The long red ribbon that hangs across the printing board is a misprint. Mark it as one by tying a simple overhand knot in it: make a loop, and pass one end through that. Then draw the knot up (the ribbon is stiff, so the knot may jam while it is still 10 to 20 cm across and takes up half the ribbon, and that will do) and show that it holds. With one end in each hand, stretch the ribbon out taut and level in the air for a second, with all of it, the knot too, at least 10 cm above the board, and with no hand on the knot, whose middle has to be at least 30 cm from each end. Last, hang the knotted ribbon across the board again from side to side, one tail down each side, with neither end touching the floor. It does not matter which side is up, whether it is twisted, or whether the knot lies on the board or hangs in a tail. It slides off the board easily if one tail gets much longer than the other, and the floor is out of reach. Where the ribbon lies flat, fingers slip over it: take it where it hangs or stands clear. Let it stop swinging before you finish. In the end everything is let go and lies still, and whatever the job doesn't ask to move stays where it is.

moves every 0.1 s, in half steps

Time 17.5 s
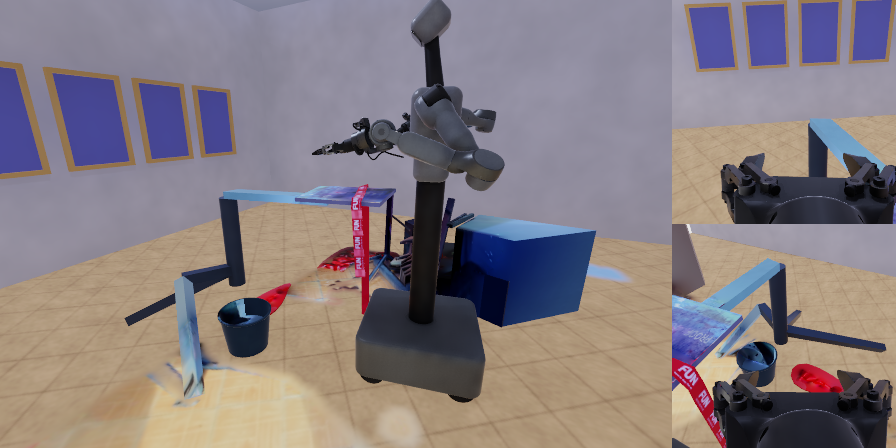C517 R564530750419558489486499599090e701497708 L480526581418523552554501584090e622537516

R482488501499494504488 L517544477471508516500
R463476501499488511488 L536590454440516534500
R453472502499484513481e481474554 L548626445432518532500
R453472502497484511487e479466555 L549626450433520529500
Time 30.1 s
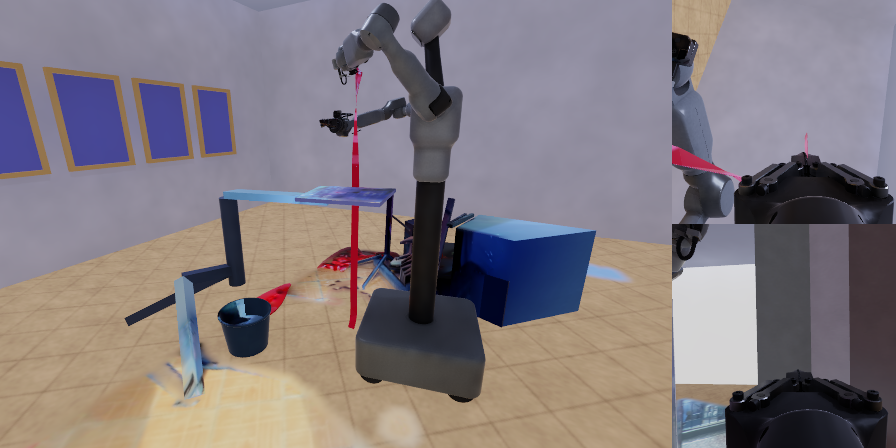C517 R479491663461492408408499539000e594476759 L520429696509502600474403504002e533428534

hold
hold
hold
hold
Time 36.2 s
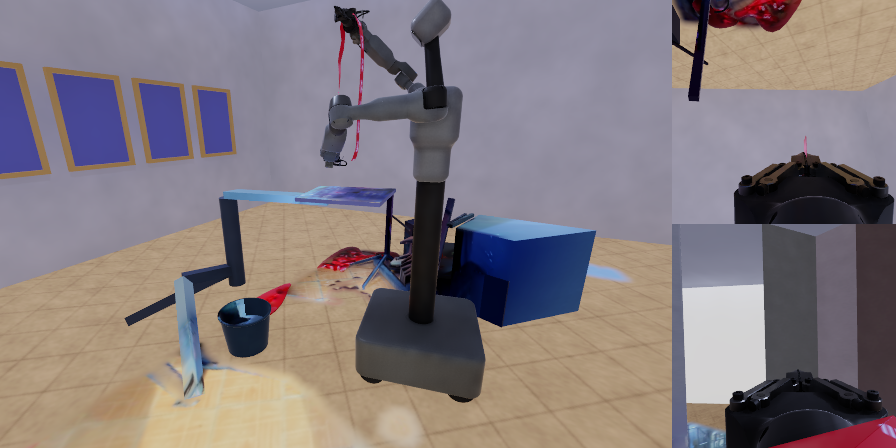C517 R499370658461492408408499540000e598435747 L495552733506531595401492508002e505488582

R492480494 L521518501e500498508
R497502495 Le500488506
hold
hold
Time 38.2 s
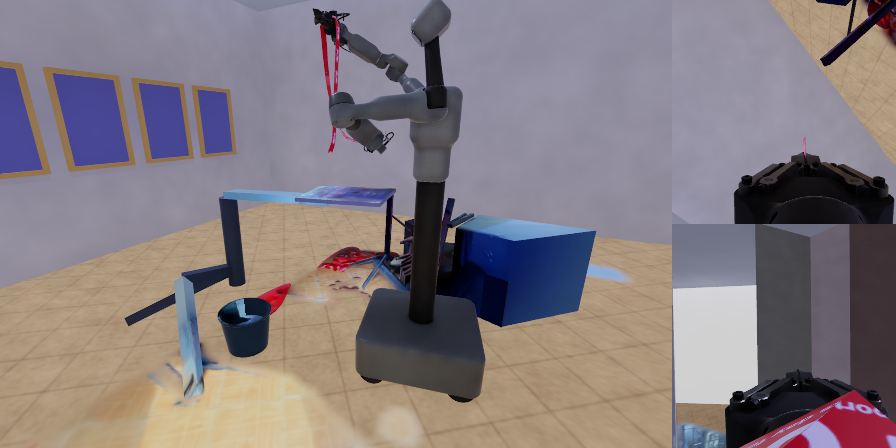C517 R476372663462492408408498538000e582427733 L556529714521519596432573501002e505488564

R490532509 L508362482503492446499e504464458
R491530506 L505362480504494450499
R493530506e510502508 L498364476505494447499
R495530505e513500509 L495368472505496445499
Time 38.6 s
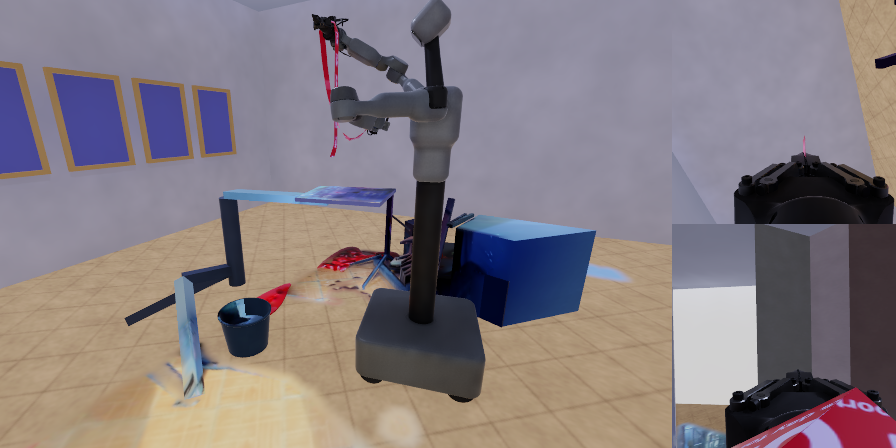C517 R474377664462491408408499538000e583429735 L556502710521509597467594498002e506483555

R497530505 L491370465507496445499e514484449
R501526504 L488372460507494445499e515480447
R503526503 L484374453506494449499
R501528506 L483374449508496450499
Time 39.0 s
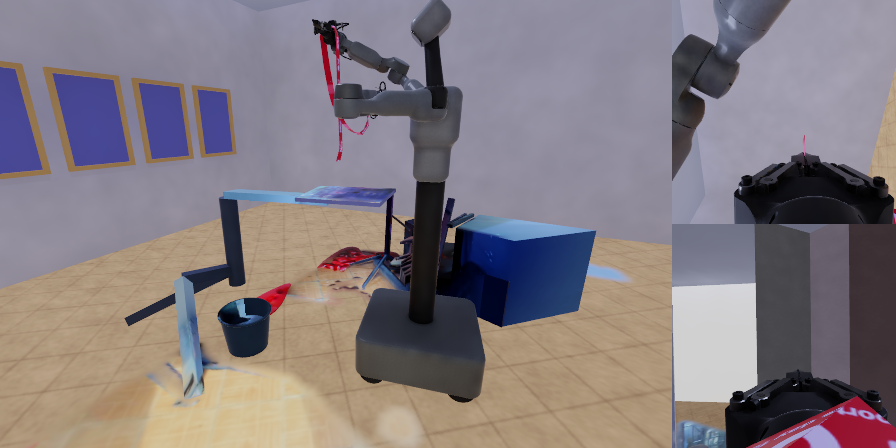C517 R475383663462492408408498538000e586430738 L553473701518496598514599501002e510481542

R501528506 L479378443509496452499
R499528504 L478382439507498453499
R501526504 L476384436507500455499e532482438
R501526504 L473382435506502459499e534478440
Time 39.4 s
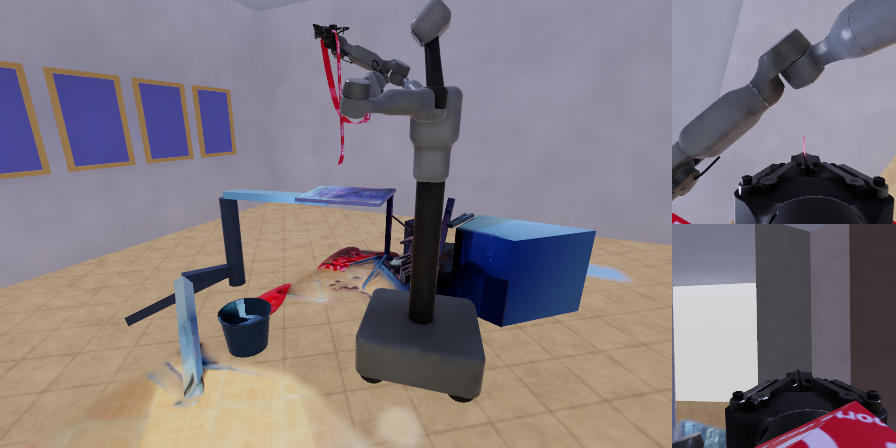C517 R475388663462491408408499538000e588432740 L549449688515487598549587504002e516480530

R503524503500500500514 L469390427506502466499
R505524503498500500506 L461394421507504469499
R507522502498502500505 L456402416506506474499
R511520501496502501500 L451404411507506478499e560478429
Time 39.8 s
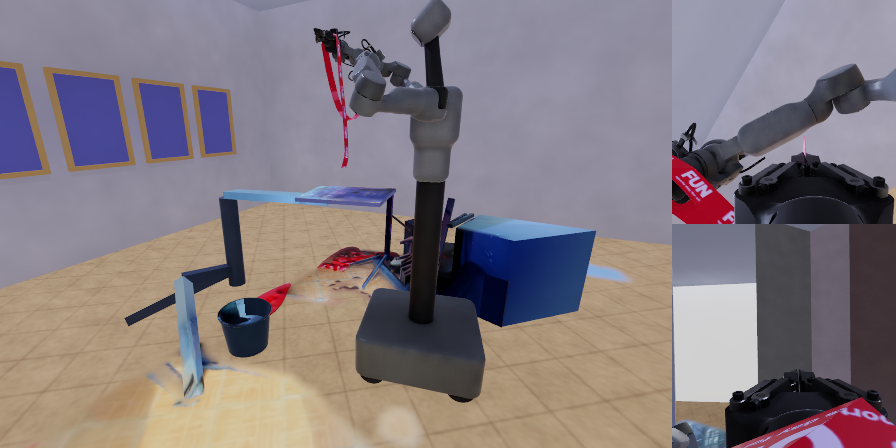C517 R476391663462491408408499539005e590434743 L544432674516482597566575503002e524479519

R516514500496500501505 L446408408505506478499e562474435
R520514499496500501505 L442414409503506479499
R522512498497500503509 L439412412502510477499
R528512497497500503507 L437406415502512475499
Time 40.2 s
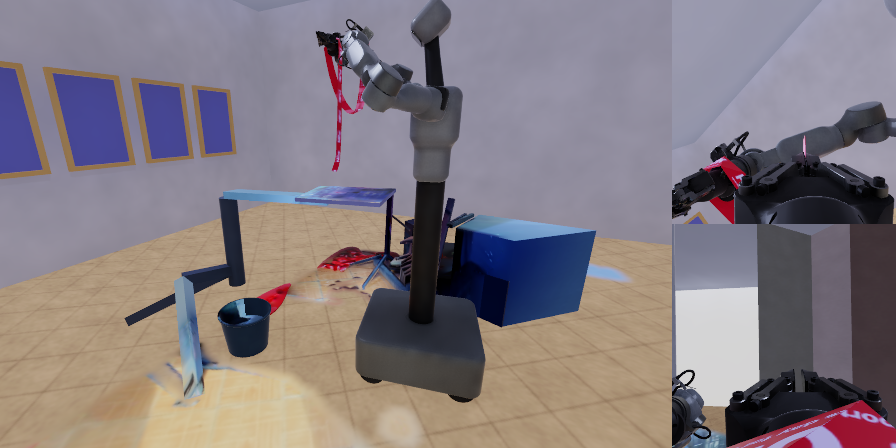C517 R480395662462489408408499539012e594437747 L534413654522478595580560496002e533475509

R539512492497500503517 L430396435497516464499e496462507
R551514489496500501514 L429388454495522456499e476448529
R570512482496498501533 L415402489489524449499
R585508478499498502527 L403416510484526444499
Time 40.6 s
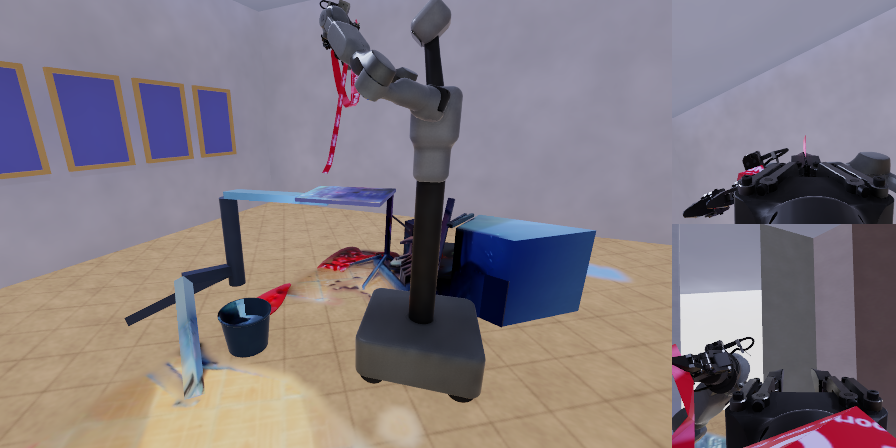C517 R491399658462487408408499538041e603440751 L521394648532477592592529476002e527466517

R598504473499498502540 L396430522482528445499
R604502472499498502532 L389434524482528445499
R566502483500498502521 L423460513490514468499e477454555
R526496497500498502508 L463482501500498492499e502476510
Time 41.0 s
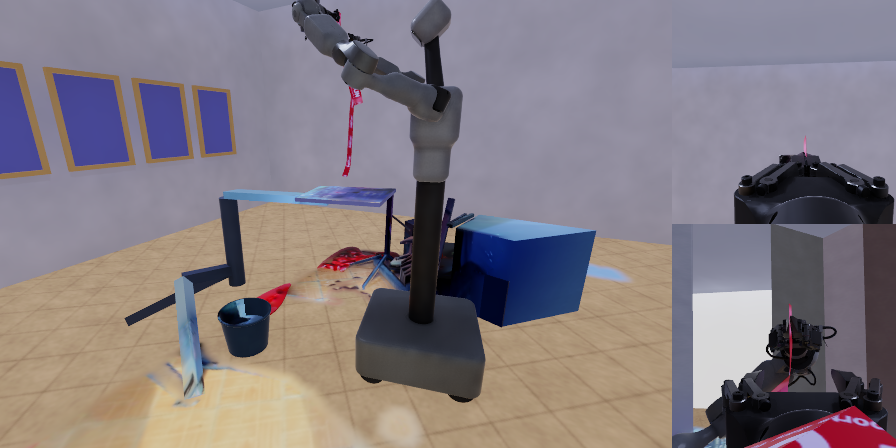C517 R505400654464487408407499537078e613444755 L505384652539476589591499459002e518457532

R503498503 L492492494
hold
hold
hold
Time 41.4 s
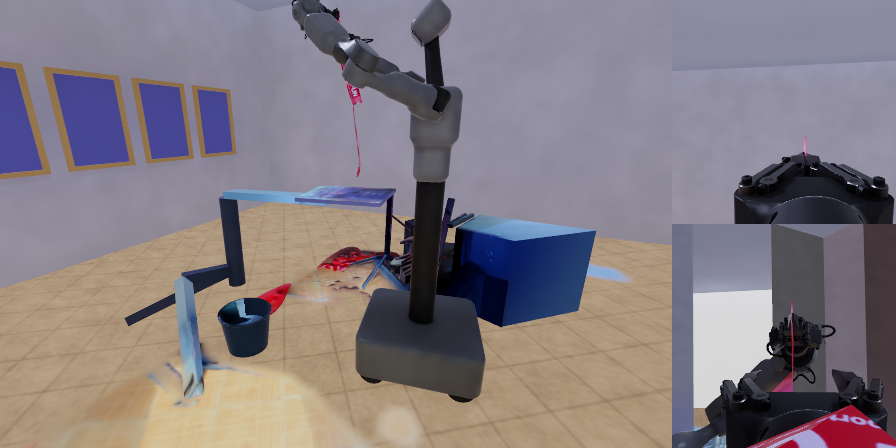C517 R506400654464487408407499537080e613445755 L505384651538476589592499460002e519456531

hold
hold
hold
hold
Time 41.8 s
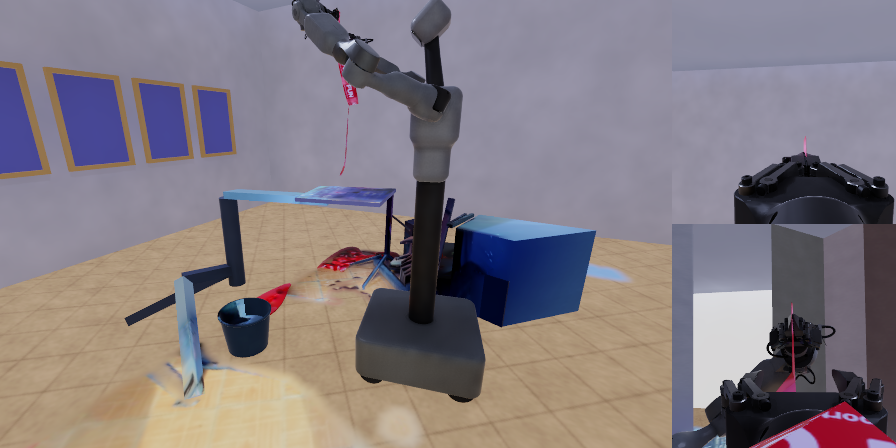C517 R506400654464487408407498537080e613445755 L505384651538476589592499460002e519456531

hold
hold
hold
hold
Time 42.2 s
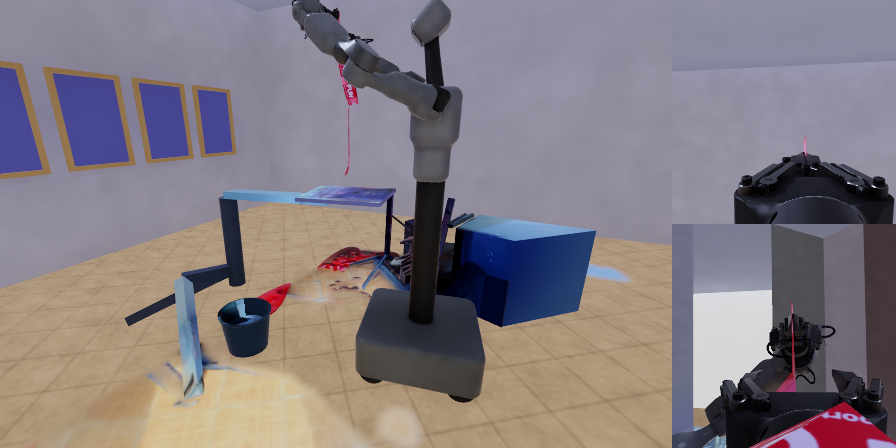C517 R506400654464487408407498537080e613445755 L505384651538476589592499460002e519456531

hold
hold
hold
hold
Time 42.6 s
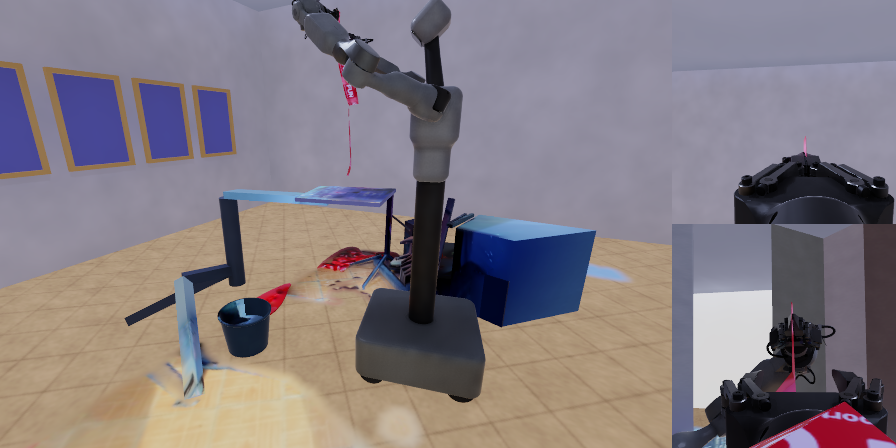C517 R506400654464487408407498537080e613445755 L505384651538476589592499460002e519456531

L504504509
L507506521
L511510528
L512510530e505482503
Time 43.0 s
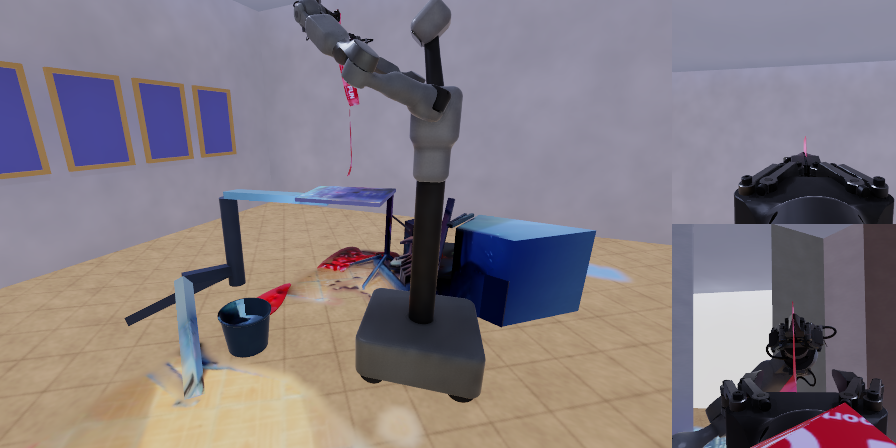C517 R506400654464487408407498537080e613445755 L506384654538476589592500461002e518456532

L510508524e508478500
L510510524
L510508524
L510508524
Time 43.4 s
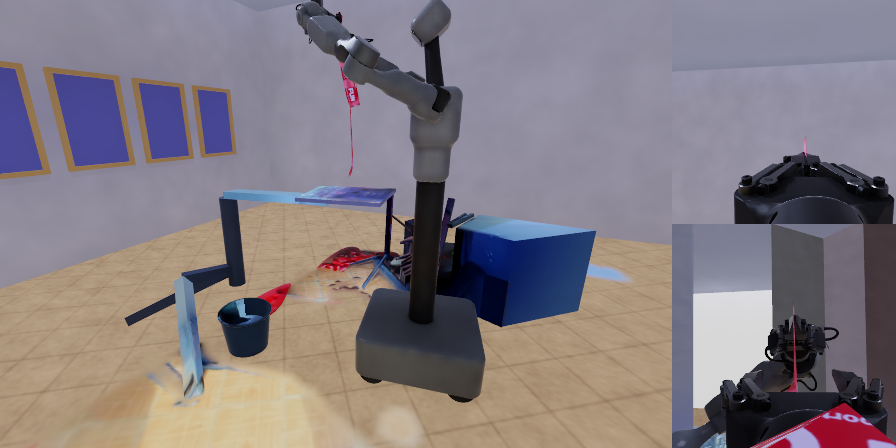C517 R506400654464487408407498537080e613445755 L508385660538476589592500461002e519453532

L507508521
L507508519e504486501
L506508517e506482500
L508508515
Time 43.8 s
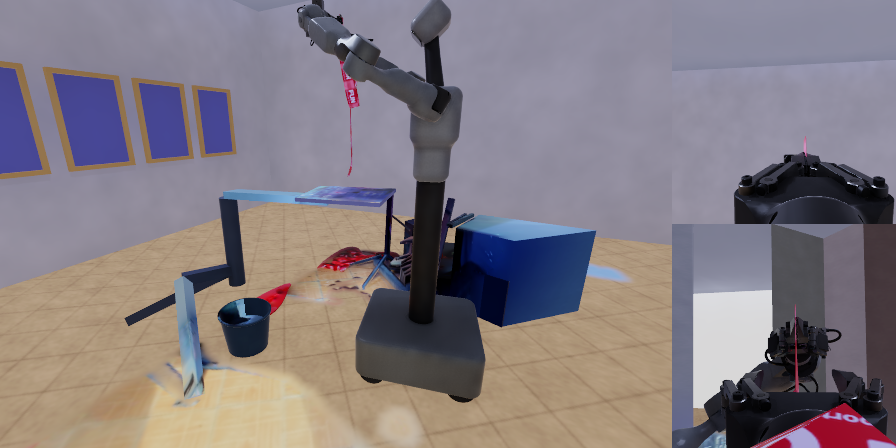C517 R506400654464487408407498537080e613445755 L509386663538475589592499461002e519451533

L507506513
L507504513
L505504513
L505504511
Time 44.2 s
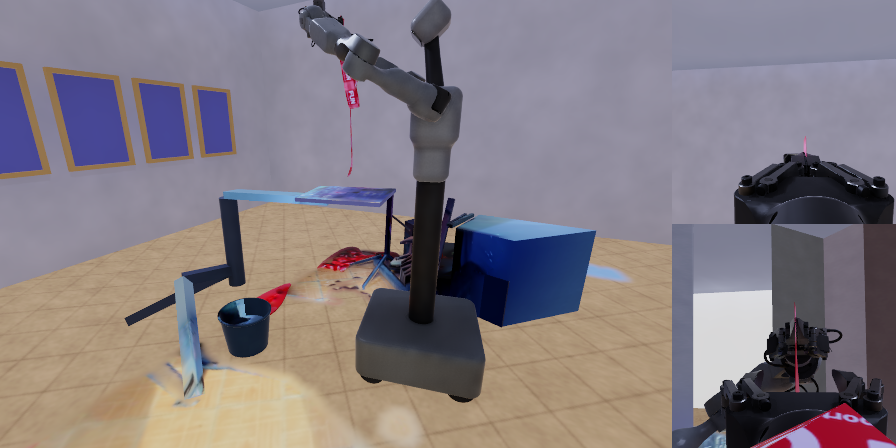C517 R506400654464487408407498537080e613445755 L510387665538476589592499461002e519451534

L505506511
L505506511e504488501
L505506511e506486500
L507506511
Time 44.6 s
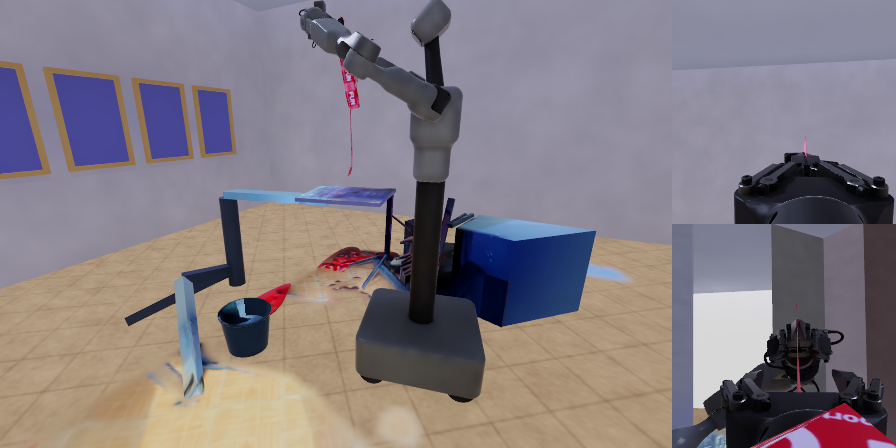C517 R506400654464487408407498537080e613445755 L510387667538475589592499461002e520449534

L507504511
L505504511
L505504511
L505504511
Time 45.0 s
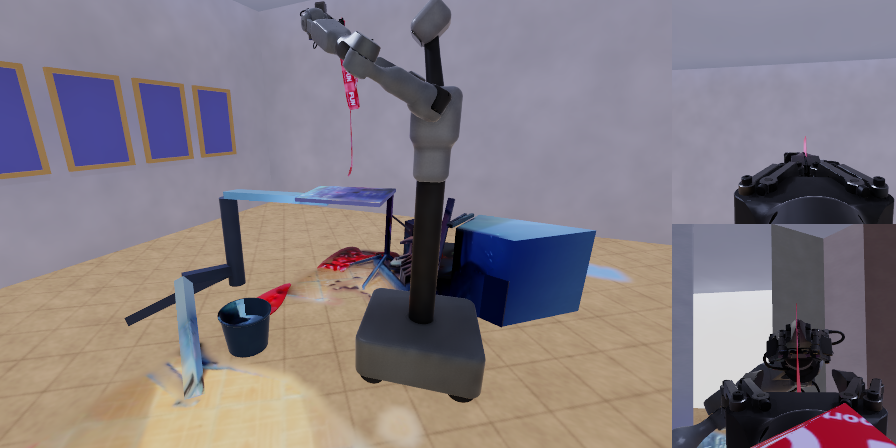C517 R506400654464487408407498537080e613445755 L511387669538476589592499461002e519449535

L505506511
R500500500500500500460 L504506507
R500500500500500500460 L501504504
R500500500500500500460
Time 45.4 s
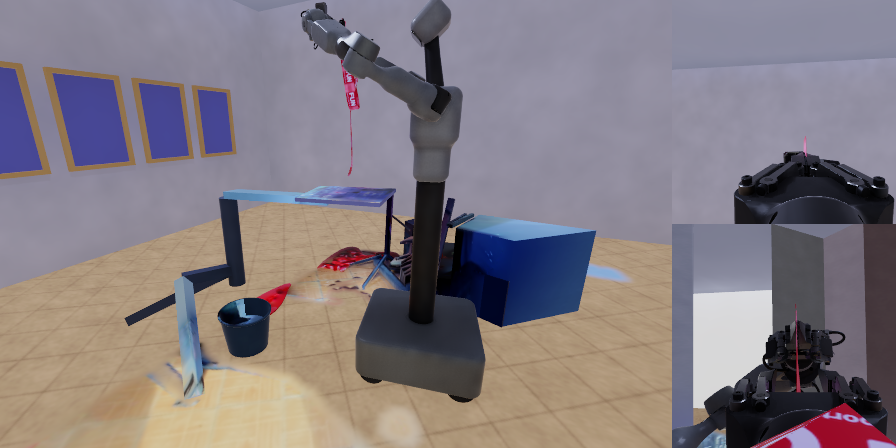C517 R506400654464487408407498537044e613445755 L511388670538476589592499461002e519449535

R500500500500500500460
R500500500500500500462
R500500500500500500475
R500500500500500500492
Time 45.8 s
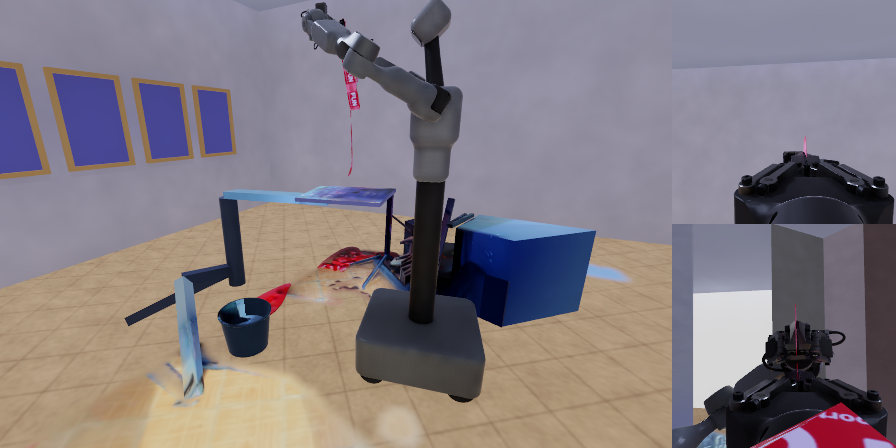C517 R506400654464487408407498537003e613445755 L511388670538476589592499461002e519449535

hold
hold
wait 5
L500502500500500498529
L500502500500500498529
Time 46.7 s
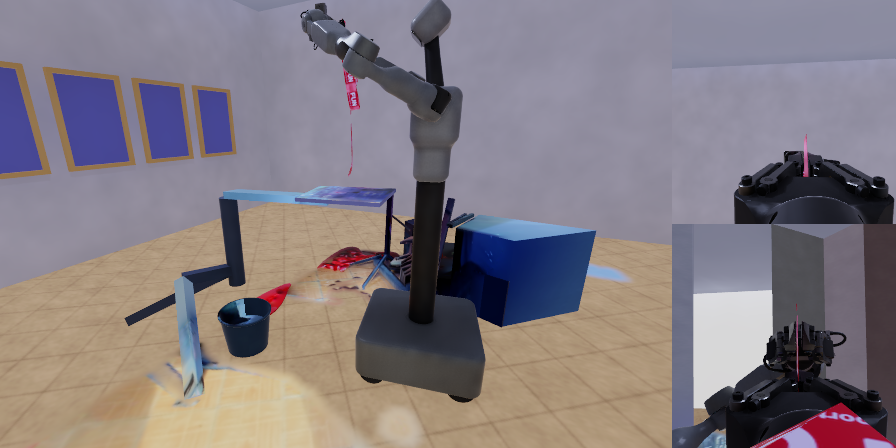C517 R506400654464487408407498537002e613445755 L511388670538476589592499461016e519449536

L502500500500500500522
L504498499500500500506
hold
hold
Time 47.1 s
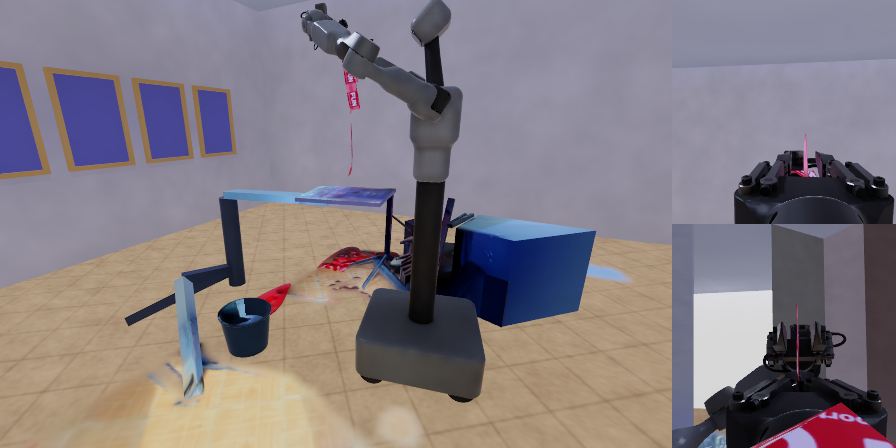C517 R506400654464487408407498537002e613445755 L511388670538476589592498461029e519449535

hold
L495500446
L487502390
L472508367500496500526
L474522374500496500526
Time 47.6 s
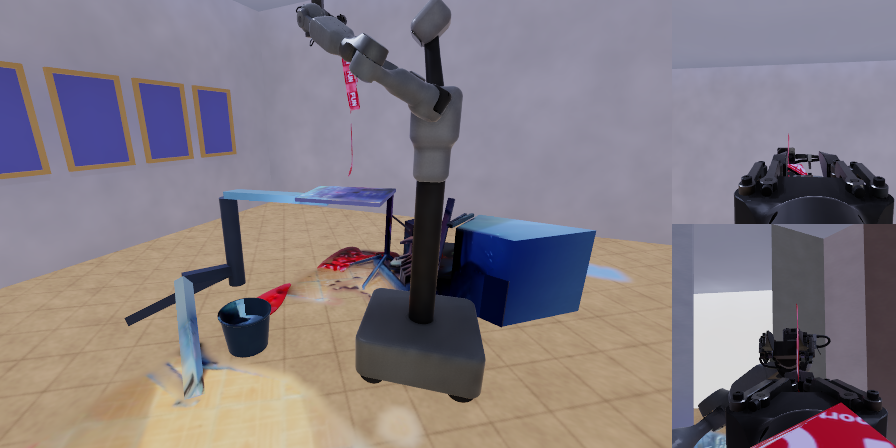C517 R506400654464487408407498537002e613445755 L508390649537476590592498461044e526454522

L475564403495486503528
L476604430490476502514e571546412
L488628453486474501513e576548417
L496636466484476504508
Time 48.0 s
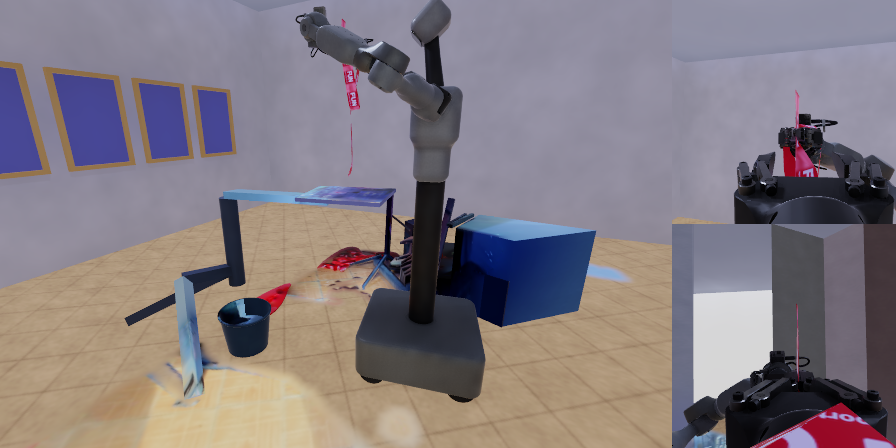C517 R506400654464487408407498537002e613445755 L503407635523481595597498476066e538463507

L502636477486480503508
L500640484486484501505
L505642497485492500505
L507638504485498500500
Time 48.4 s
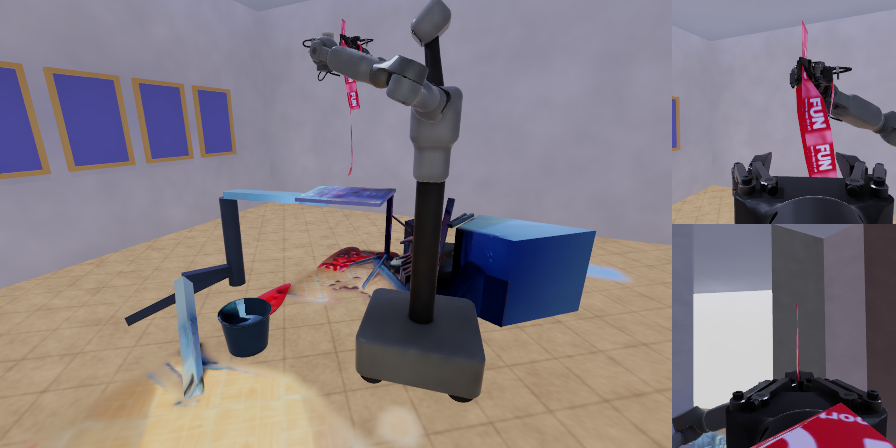C517 R506400654464487408407498537002e613445755 L502438631512493599599499488075e550473497

L510640516484502500500
L512638522486504501500
L513636528486504501500
L514636531484502500500
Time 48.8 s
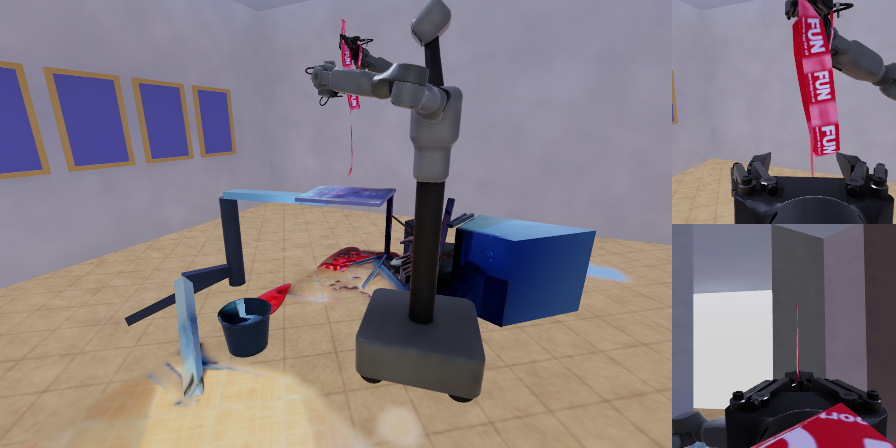C517 R506400654464487408407498537002e613445755 L503463635513502599599499487076e552476496

L518632537485502500500
L521632542485504500500
L522634546485504500500
L520630547487504499500
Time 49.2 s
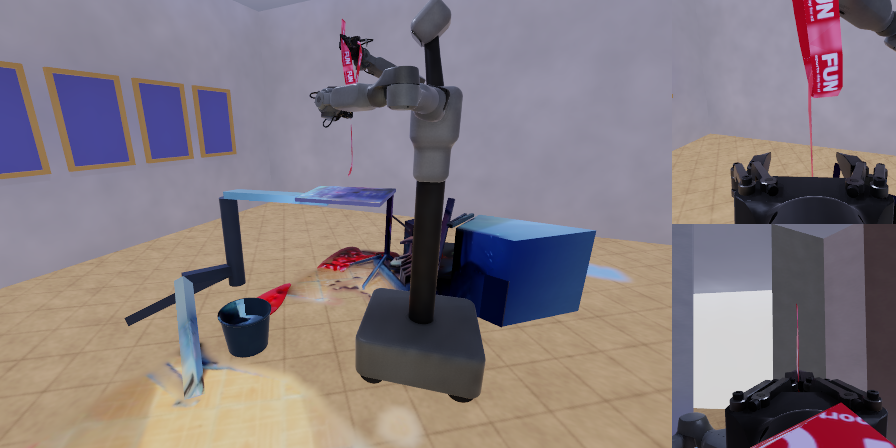C517 R506400654464487408407498537002e613445755 L507493644514513598599499486076e547477499

L522630548487504499500
L523630550488502501500
L525626551492502500500e446498538
L526626553491502498500e439502546
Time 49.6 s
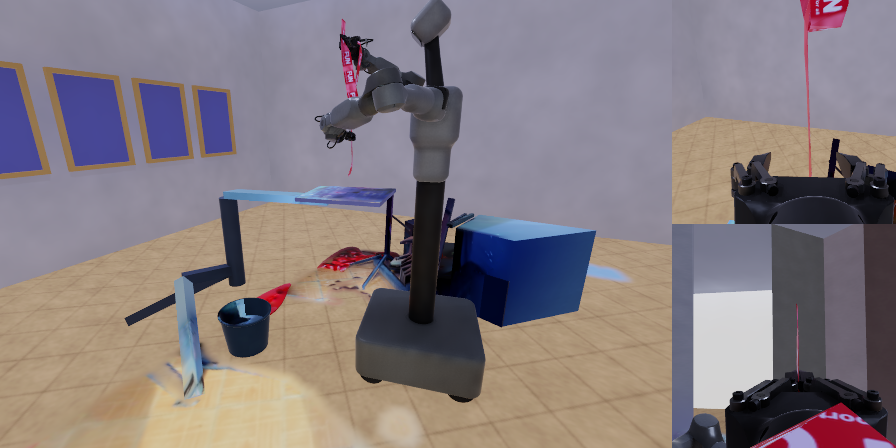C517 R506400654464487408407498537002e613445755 L511518655515520597599499485076e537478506

L525626560491502498500
L525618566494502500500
L528616569494500500500
L527614574494500500500
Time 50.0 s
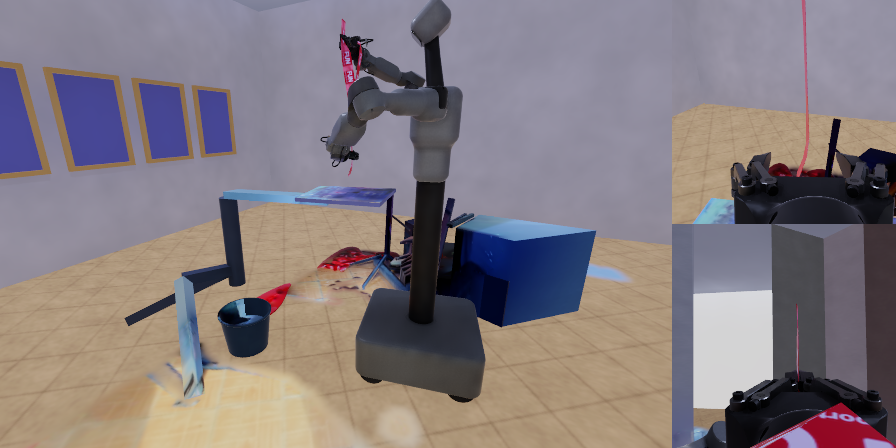C517 R506400654464487408407498537002e613445755 L515542669515525596599499485076e524482518

L519570543
L505524511
L494500500
hold
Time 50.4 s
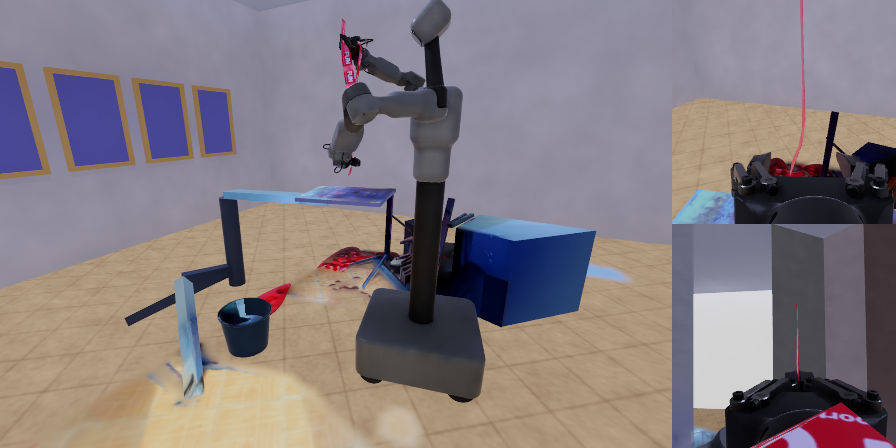C517 R506400654464487408407498537002e613445755 L517548673515526595599498484076e520485525

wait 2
L505508528500500500496
L512518555
L517514541
L511514534500500498490e475492541
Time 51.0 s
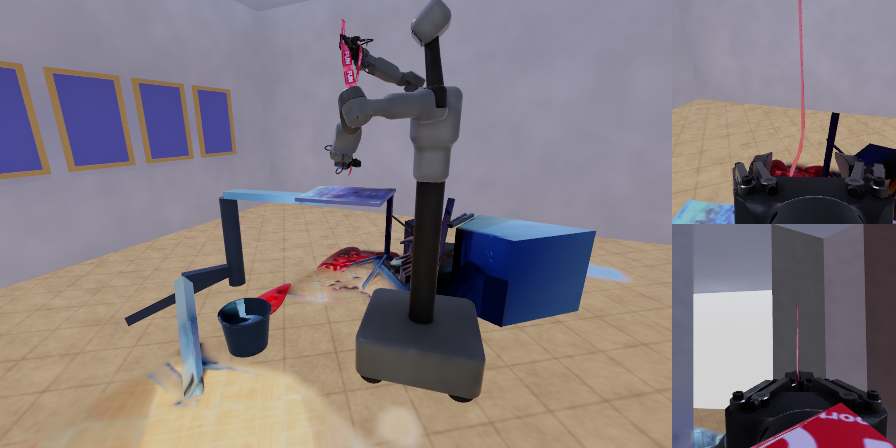C517 R506400654464487408407498537002e613445755 L519550681515525596599499485071e516487531

L508516541500500500491e472490551
L515516542500502500493
L505512521
L507510519500500498491
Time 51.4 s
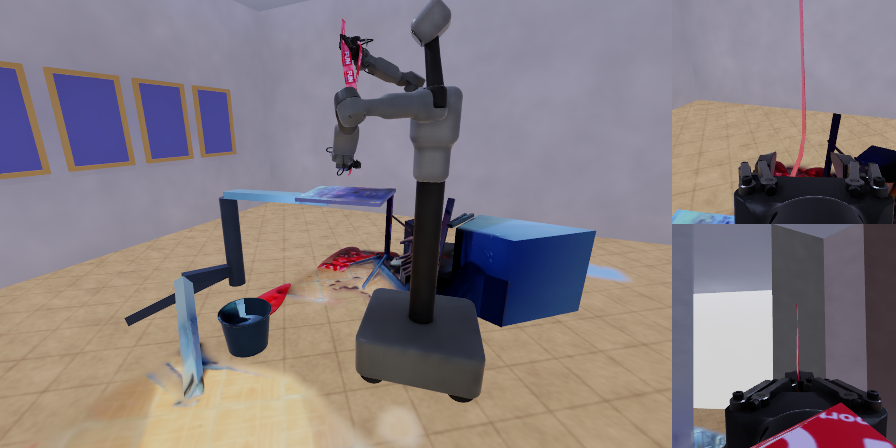C517 R506400654464487408407498537002e613445755 L520552687516525595599499484064e512486538

L508508523500500500491e486488533
L510506522500500500494e484484535
L506508515
L503508514
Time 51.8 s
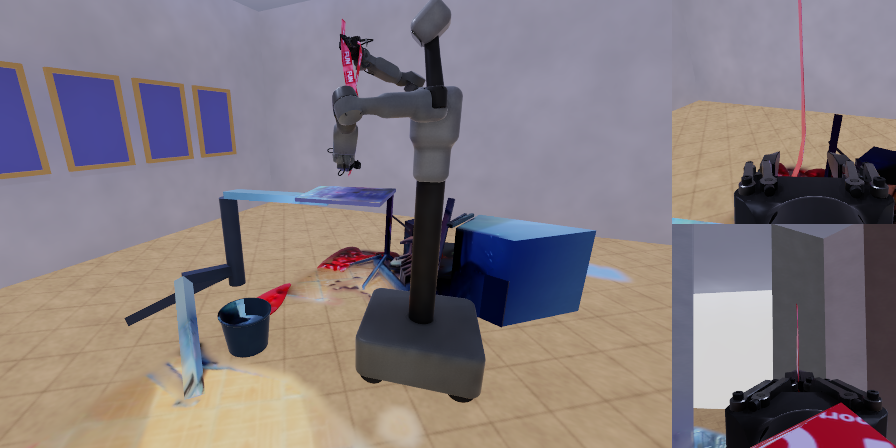C517 R506400654464487408407498537002e613445755 L521553691515525596599499485056e509485544

L505508513
L505506513
L505504513e491490523
L502504510e493484520
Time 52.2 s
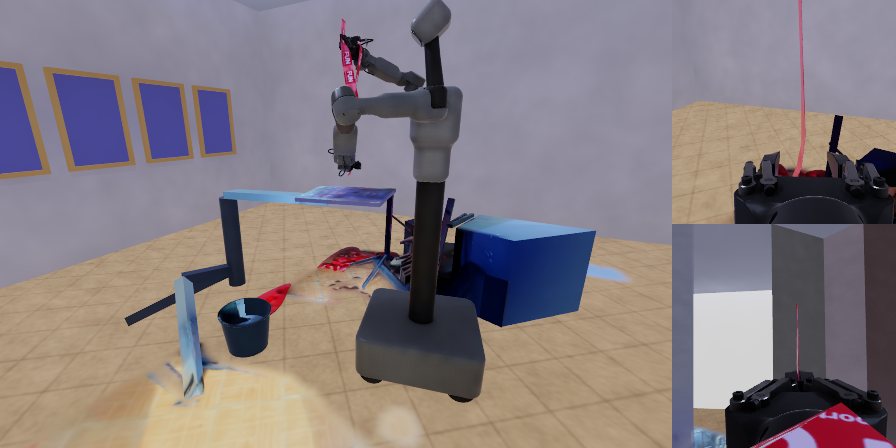C517 R506400654464487408407498537002e613445755 L522553694515525596599499485056e508485547

L503504503498500500460
L500504500498500499460
L504502499500502498460
L502502500500502500475
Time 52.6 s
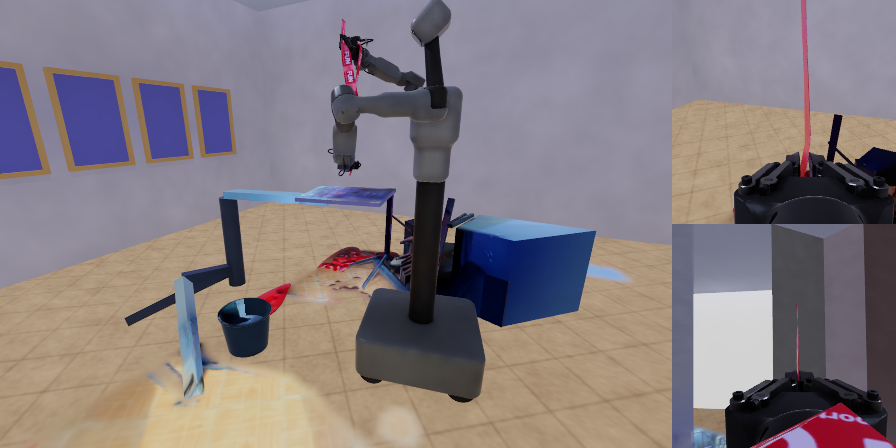C517 R506400654464487408407498537002e613445755 L522554694515525596599499484007e508483548

L502502500500500500488
L504502499
L504502499
hold
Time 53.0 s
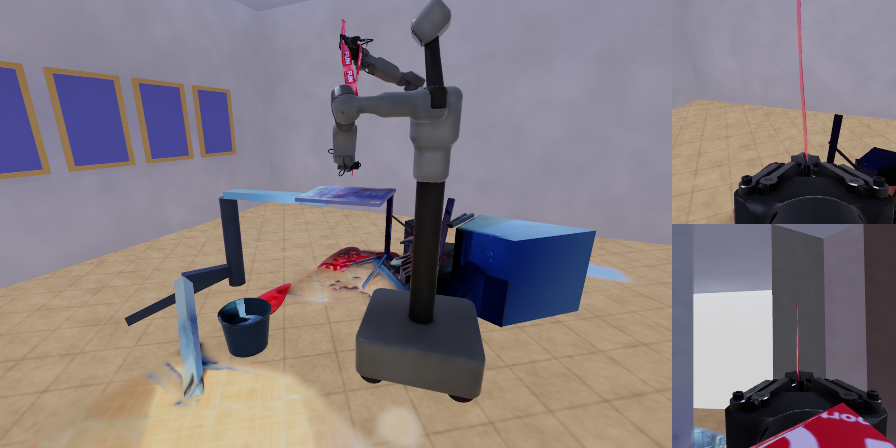C517 R506400654464487408407498537002e613445755 L522554694515525596599499485002e508483548

hold
hold
hold
hold
hold
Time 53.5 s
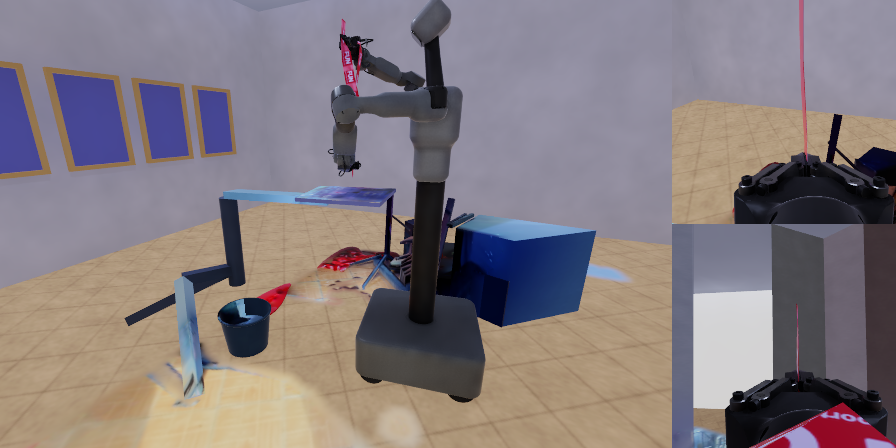C517 R506400654464487408407498537002e613444755 L522554694515525596599499484002e508483547

R497542528520504491498 L475482473497498505498
R494584557543508481498 L447464445494498510498
R493586578548510479498 L434454434495496512498
R494584576547510480498 L441458437495496512498
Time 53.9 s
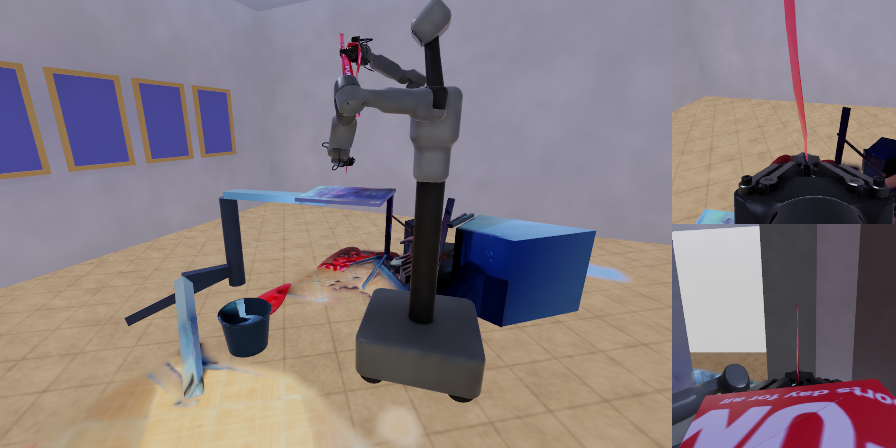C517 R505417665460519410409499541002e616441754 L512548683512530595599504486002e512476538

R493588570547508480498 L449468437495496512498
R495592569548506479498e508438465 L449472437495494514498
R497594569550506477498e505424453 L453480436495494512498
R499596568554506476498 L455482435495494512498
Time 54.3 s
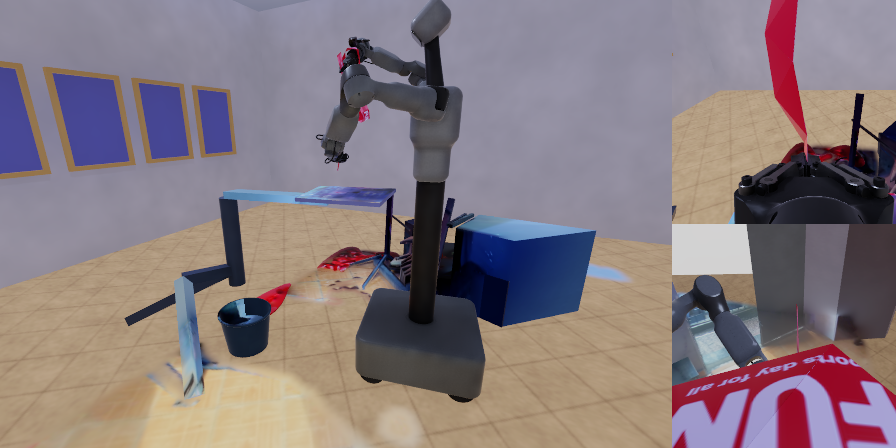C517 R505438679463555426410498544002e617431748 L502544670506534594599512489002e519471526

R502596565556502476498 L454486433495492512498
R502596564555500474498 L456486433495490512498
R500598564552500477498e476426430 L461488436493490512498
R500600564550498479498e480420414 L464488441493492512498
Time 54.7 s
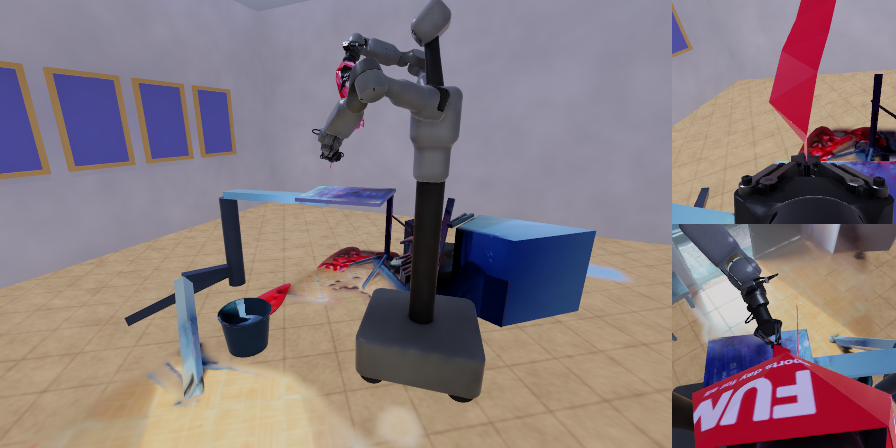C517 R505458693474584452410497543002e613419738 L493542656497539592598521495002e527469516

R501602568540496488498 L470490454495492512498
R496600567529490499498 L472492464495492512498
R497584554522472515498 L484494479497496511498
R498566540523458527498e533518523 L489494488498496509498
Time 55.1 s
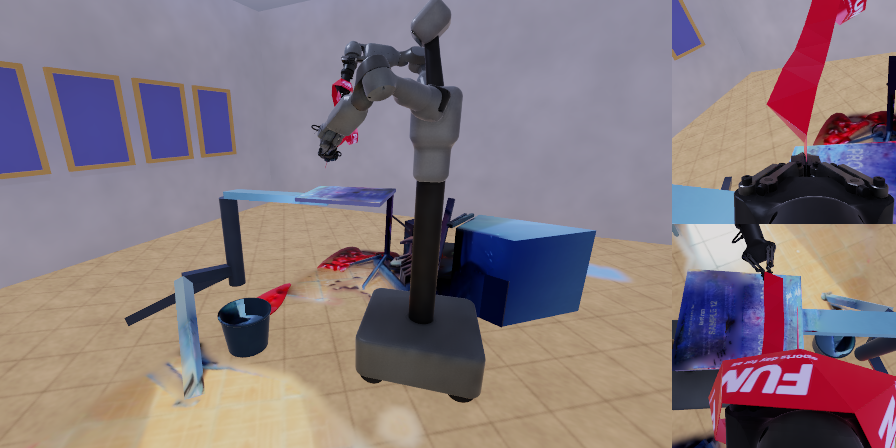C517 R504475704476592469406486531002e613416735 L488541650490541590596528498002e531468511

R498546525524452529498e533512516 L497498495499498504498
R500534523527450526498 L497498497499498504498
R491524521527450526498 L498498499
R486518518527450526498
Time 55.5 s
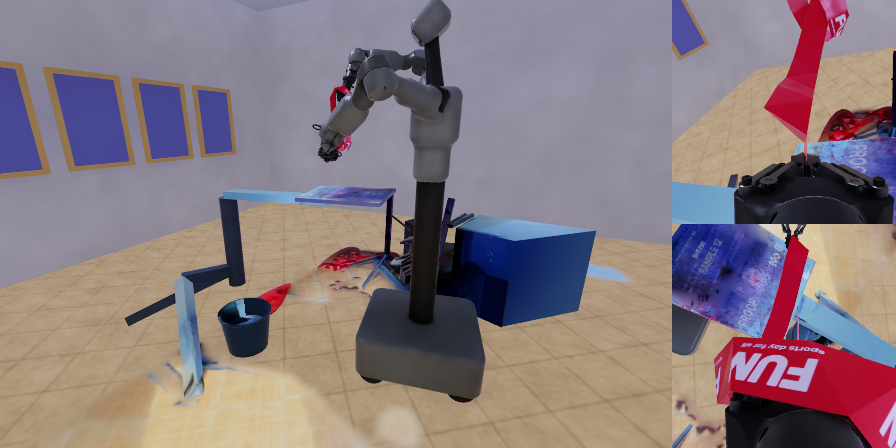C517 R502483710465591477409461485002e619420739 L487541649488542590595530499002e532468511

R482512517524452531498
R477510516523454535498
R477510516523456535498
R478508512526456537498
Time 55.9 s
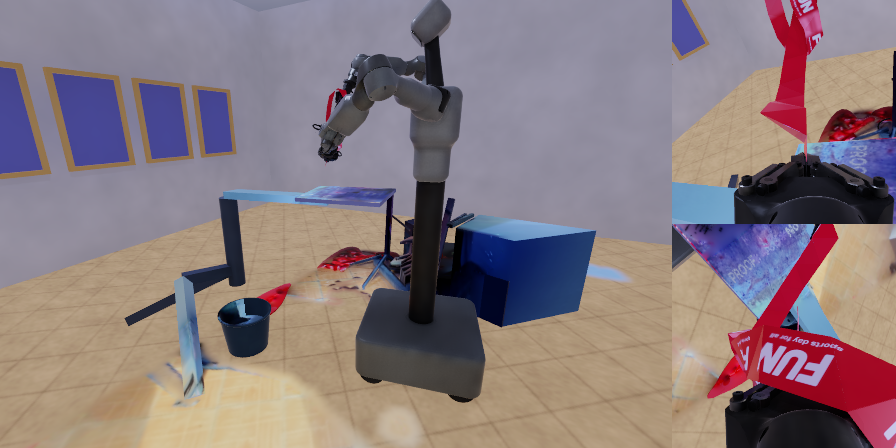C517 R496485715449584481433448447002e624426745 L487541649487542590595531499002e532468511

R484508508531456533498
R491508504532456529498
R498508500535454518498
R504510501538454511498
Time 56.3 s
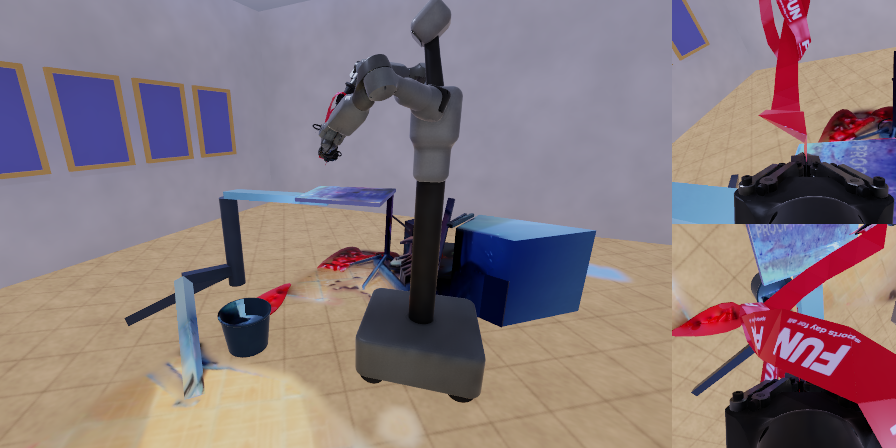C517 R495487717441579484461454420002e628433749 L487541649487542590595531499002e532468511

R506508499540452504498e496490493
R515510500539452498498e493270267
R510508506526472496498e483280269
R524506529538466488498e459302248
